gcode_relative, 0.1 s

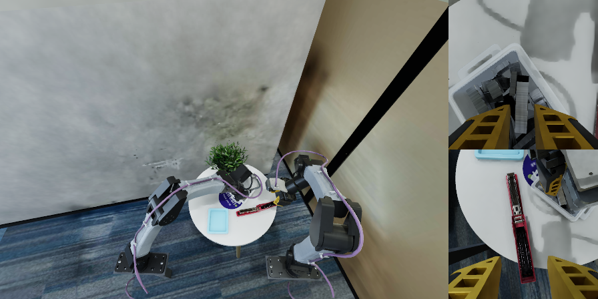R 253 -253 120, -4 54 -84, 100 7 -1, 42. L 317 -127 34, 25 -40 -88, -94 -33 -12, 19. Camera -110 -50 884, 64 3 -77, 3 -100 -2

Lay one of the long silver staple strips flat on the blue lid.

T1 G91 G1 X0.0 Y0.0 Z0.0 A0.0 B0.0 C0.0 S42.5
T2 G91 G1 X-0.3 Y-0.5 Z-1.3 A0.0 B0.0 C0.0 S18.8
